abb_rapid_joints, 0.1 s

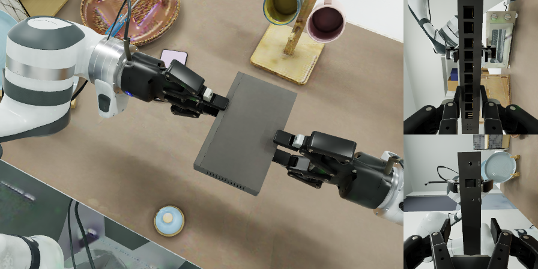R joints 2 -13 10 -146 99 95 -41, 377 -19 281, -7 100 0, -3 0 -100, 61. L joints -15 -18 8 -149 -93 96 -139, 400 88 281, 5 -100 0, 0 0 -100, 26. Camera 155 -4 760, 36 18 -92, 45 -89 0
T_ROB_R: MoveAbsJ [1.5,-13.3,10.5,-146.5,98.8,95.1,-41.5], vmax, fine, tool0;
T_ROB_R: g_MoveTo 60.7;
T_ROB_L: MoveAbsJ [-14.9,-17.6,8.0,-149.3,-93.1,96.1,-139.0], vmax, fine, tool0;
T_ROB_L: g_MoveTo 26.4;

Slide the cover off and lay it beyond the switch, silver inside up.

T_ROB_R: MoveAbsJ [2.0,-14.3,11.0,-147.5,100.3,95.8,-43.4], vmax, fine, tool0;
T_ROB_R: g_MoveTo 59.9;
T_ROB_L: MoveAbsJ [-14.5,-17.9,7.8,-149.3,-92.8,96.2,-139.3], vmax, fine, tool0;
T_ROB_L: g_MoveTo 0.5;
